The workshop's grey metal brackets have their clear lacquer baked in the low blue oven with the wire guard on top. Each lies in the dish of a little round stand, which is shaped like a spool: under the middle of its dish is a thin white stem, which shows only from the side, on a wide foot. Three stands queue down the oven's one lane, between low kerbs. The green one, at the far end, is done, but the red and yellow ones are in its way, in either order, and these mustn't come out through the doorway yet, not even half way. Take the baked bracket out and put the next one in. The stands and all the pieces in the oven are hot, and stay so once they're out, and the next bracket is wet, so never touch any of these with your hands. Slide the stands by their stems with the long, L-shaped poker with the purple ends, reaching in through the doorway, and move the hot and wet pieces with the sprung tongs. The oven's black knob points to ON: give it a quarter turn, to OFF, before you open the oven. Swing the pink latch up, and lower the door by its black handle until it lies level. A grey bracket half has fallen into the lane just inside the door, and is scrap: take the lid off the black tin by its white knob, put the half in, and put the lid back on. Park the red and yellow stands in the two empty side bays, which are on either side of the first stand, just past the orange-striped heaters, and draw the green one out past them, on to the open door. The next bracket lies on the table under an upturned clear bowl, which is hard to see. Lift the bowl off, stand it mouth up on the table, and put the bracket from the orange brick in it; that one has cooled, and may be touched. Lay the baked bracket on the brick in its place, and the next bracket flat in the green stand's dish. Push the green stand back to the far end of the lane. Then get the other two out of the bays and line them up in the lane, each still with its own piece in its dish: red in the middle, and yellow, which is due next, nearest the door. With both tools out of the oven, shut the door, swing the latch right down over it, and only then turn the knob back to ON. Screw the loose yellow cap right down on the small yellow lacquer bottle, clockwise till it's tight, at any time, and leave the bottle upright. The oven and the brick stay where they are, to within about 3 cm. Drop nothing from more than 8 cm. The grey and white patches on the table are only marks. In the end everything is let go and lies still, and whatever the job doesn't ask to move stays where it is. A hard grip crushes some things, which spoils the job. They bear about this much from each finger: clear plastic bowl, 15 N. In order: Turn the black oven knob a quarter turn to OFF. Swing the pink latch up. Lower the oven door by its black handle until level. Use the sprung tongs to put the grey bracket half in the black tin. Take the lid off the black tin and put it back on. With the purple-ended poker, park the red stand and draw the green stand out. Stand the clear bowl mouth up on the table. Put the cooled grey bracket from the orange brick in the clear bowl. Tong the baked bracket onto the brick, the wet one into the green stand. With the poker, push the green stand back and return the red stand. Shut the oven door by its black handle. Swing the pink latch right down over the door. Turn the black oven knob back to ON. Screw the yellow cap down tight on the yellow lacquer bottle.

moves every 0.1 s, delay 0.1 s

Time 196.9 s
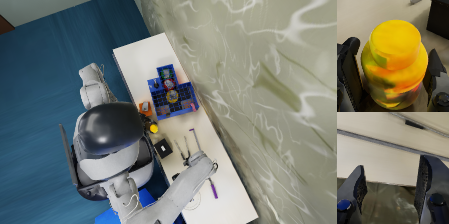C576 R533777245493600496444500583045e484688194 L484835304595509469469500405052e388788381

L500502500500499501512
hold
hold
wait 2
L494496502
L489493503
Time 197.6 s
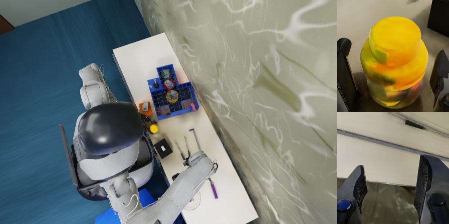C576 R533777245493600496444500583045e484688194 L484836304595510470470500405065e387787382

L483485505
L480478506
L480472505
L481469505
L486476503
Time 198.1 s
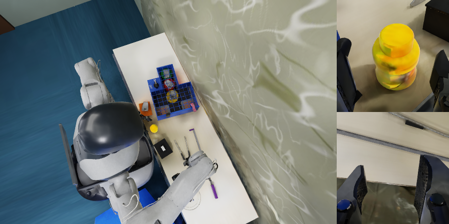C576 R533777245493600496444500583045e484688194 L476826307595510470470500405065e385779386

L491486502
L496493501
L498496500
L499498499
L499498499
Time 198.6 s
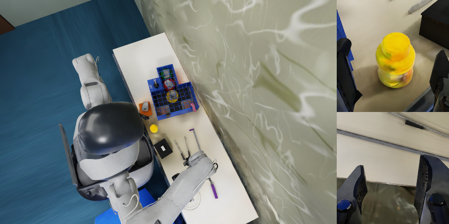C576 R533777245493600496444500583045e484688194 L472821308595510470470500405065e384773389

hold
hold
hold
hold
hold
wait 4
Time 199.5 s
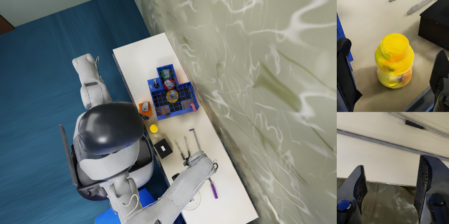C576 R533777245493600496444500583045e484688194 L472821308595510470470500405065e384773389

hold
hold
hold
hold
hold
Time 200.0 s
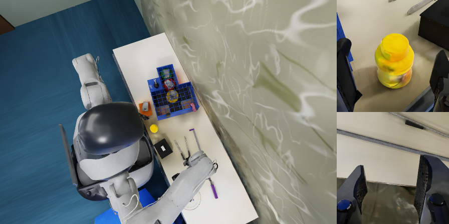C576 R533777245493600496444500583045e484688194 L472821308595510470470500405065e384773389

hold
hold
hold
hold
hold
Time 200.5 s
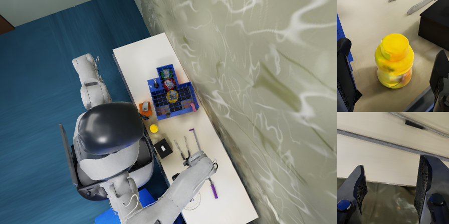C576 R533777245493600496444500583045e484688194 L472821308595510470470500405065e384773389

done
